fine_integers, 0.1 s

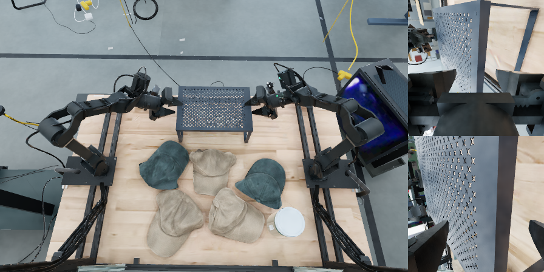R 247 -175 135, -1 85 -52, -2 -52 -85, 70. L 241 140 138, 12 -85 -52, -3 52 -85, 69. Camera -294 14 1016, 42 1 -91, 2 -100 0
24664,-17505,13532,-21212,170,301,6960,24146,13995,13790,-1314,26632,-14896,6867

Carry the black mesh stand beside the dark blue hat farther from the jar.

24642,-16283,12684,-21193,191,316,6548,24301,12698,12973,-1362,26620,-14955,6375
